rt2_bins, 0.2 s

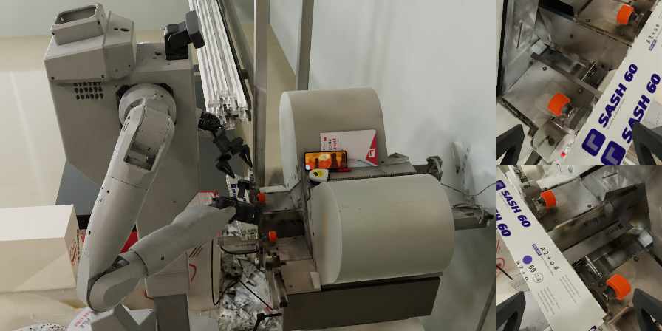R 297 -29 150, 48 62 -62, 82 -56 7, 89. L 308 229 145, 48 -61 -63, -83 -56 -9, 89. Camera 68 -1468 1340, 13 82 -56, 99 -15 0

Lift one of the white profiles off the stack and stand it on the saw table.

0 125 134 125 121 134 151 2 122 126 124 134 135 107 2
